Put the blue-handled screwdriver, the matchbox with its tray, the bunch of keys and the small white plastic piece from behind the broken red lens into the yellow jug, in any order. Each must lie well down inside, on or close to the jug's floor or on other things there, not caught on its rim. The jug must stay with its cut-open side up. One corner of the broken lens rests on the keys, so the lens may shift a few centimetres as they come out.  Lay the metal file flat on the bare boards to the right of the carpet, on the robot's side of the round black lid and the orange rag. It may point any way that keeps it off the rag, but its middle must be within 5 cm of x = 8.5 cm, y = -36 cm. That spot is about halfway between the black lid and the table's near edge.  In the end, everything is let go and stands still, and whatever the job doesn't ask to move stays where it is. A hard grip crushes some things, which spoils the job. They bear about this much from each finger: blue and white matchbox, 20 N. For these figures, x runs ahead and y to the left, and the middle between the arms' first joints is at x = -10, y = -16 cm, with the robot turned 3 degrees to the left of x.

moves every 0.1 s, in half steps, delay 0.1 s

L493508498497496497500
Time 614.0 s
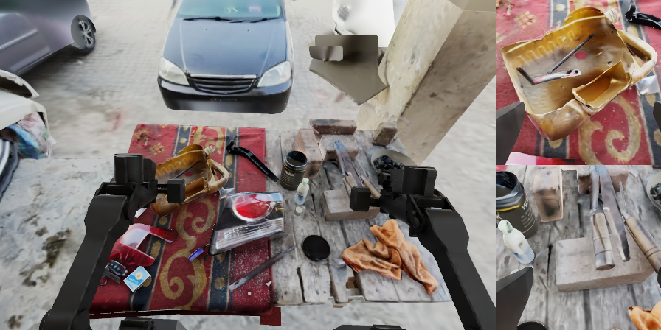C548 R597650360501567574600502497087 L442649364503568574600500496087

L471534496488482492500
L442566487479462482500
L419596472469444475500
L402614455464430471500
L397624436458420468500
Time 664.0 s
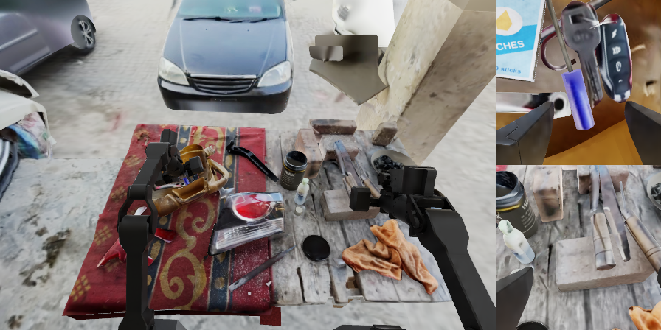C548 R597650360501567574600502497087 L445700411516594531595477521048

hold
L499492496
L497482492
L487466483
L478454474
L460442461504512505500
L448438451505522509500
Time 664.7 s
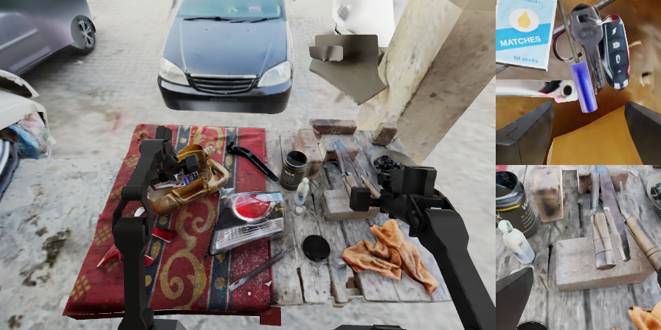C548 R597650360501567574600502497087 L442693407516594531595477520048

L439440444506530511500
L435440441506532511500
L439446446508534510500
L445450450509534512500
L458462462507530512500
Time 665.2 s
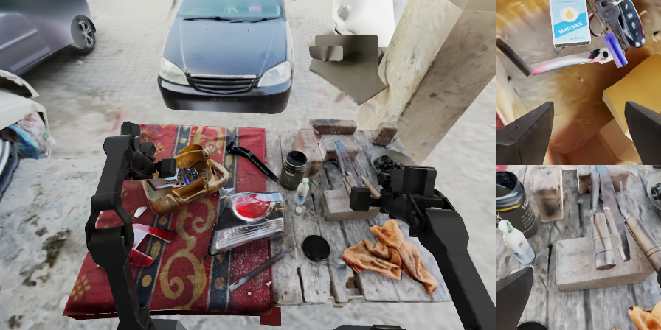C548 R597650360501567574600502497087 L426678394517593532599484493048

L467470469506526511500
L484484485504516505500
L496494495501506502500
hold
hold
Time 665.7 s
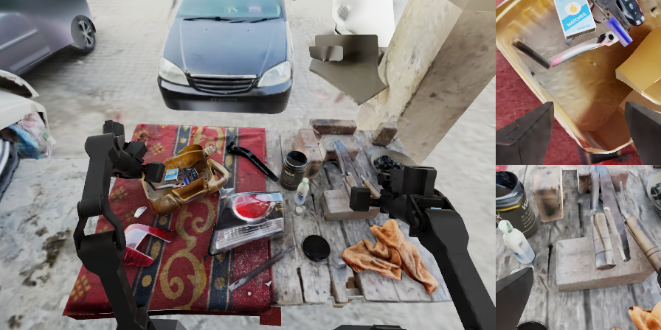C548 R597650360501567574600502497087 L421673389517593532597490478048

hold
hold
L495504498500502500500
L479512491501508504500
L460526479502514506500
L448536468505522509500
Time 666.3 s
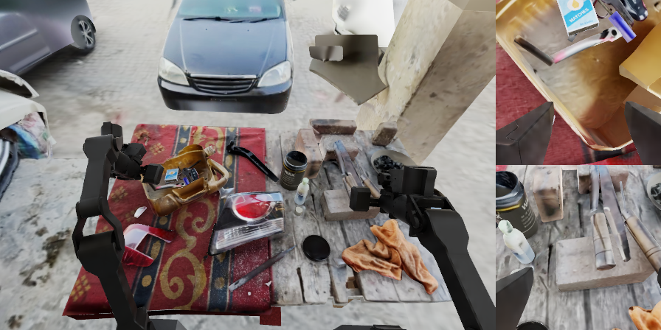C548 R597650360501567574600502497087 L418675387517593532596491475048

L443542461505526509500
L446544458505526509500
L452540456505522509500
L463532463505518509500
L478520476504512505500
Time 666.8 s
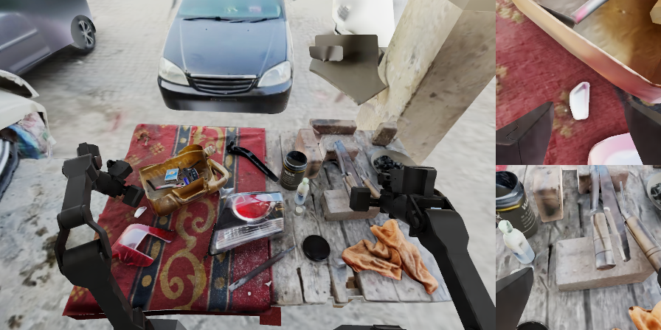C548 R597650360501567574600502497087 L405684377518593533590499456048

L492510490
hold
hold
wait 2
L499524503
L498576505
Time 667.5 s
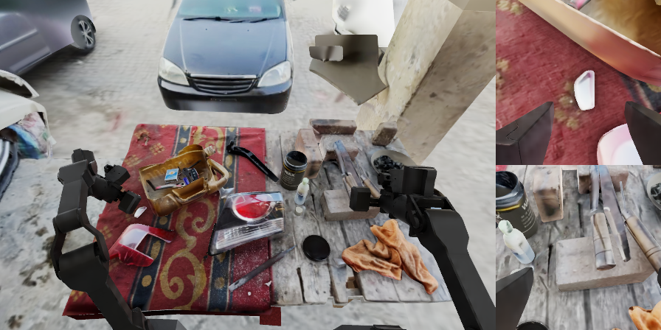C548 R597650360501567574600502497087 L404686375518593533588501452048

L499618503
L501604497
L501548497
L498508501
hold
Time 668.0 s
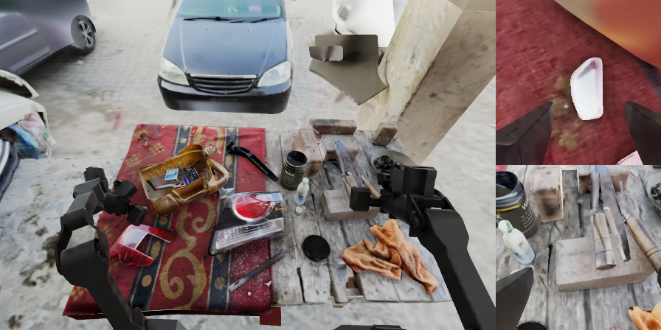C548 R597650360501567574600502497087 L404705375518593533588500452048

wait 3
L500504500
L500508500
L502510499
L502510499
L502508499
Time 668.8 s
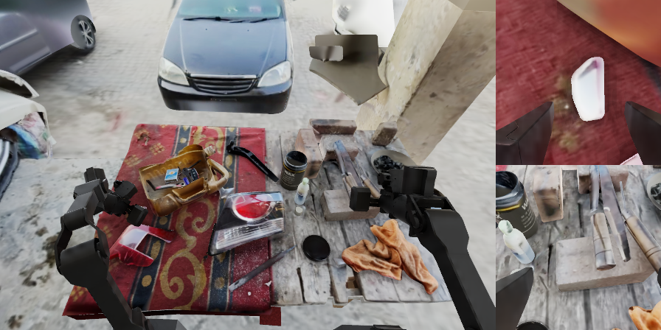C548 R597650360501567574600502497087 L404706375518593533588501452048

L502508499
L502508499
L501510502
L501510502
L501510502
